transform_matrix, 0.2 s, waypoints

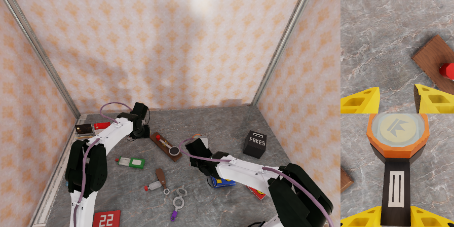R 353 -146 84, 65 -8 -76, -7 -100 4, 26. L 499 131 79, 40 -5 -92, -2 -100 5, 33. Camera -49 8 800, 69 -3 -72, -6 -100 -1
right matrix: 0.760 -0.072 0.646 0.353 -0.030 -0.997 -0.075 -0.146 0.649 0.038 -0.759 0.084; gripper: 0.026
left matrix: 0.917 -0.023 0.398 0.499 -0.002 -0.998 -0.055 0.131 0.398 0.049 -0.916 0.079; gripper: 0.033

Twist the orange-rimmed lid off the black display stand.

right matrix: 0.717 0.037 0.697 0.334 0.031 -0.999 0.021 -0.088 0.697 0.006 -0.717 0.113; gripper: 0.016
left matrix: 0.916 -0.029 0.399 0.499 -0.007 -0.998 -0.056 0.131 0.400 0.048 -0.915 0.079
